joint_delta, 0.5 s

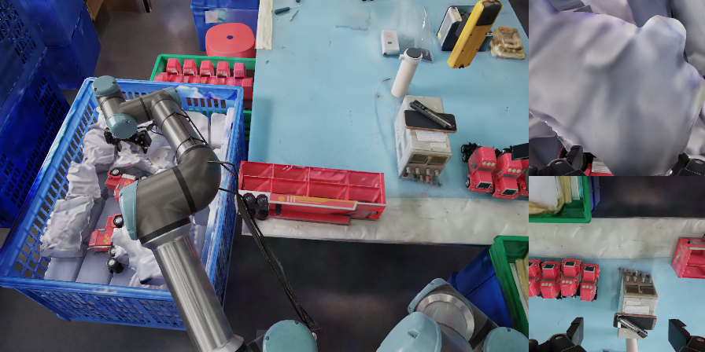R joints 44 -128 110 -94 -69 -42, 372 -285 439, 49 0 -87, 0 100 0, 88. L joints 121 -27 41 -104 -90 -147, 673 784 10, 0 0 -100, -4 -100 0, 88. Camera -168 279 1123, 56 2 -83, 4 -100 0

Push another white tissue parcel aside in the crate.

L507477548470495509500
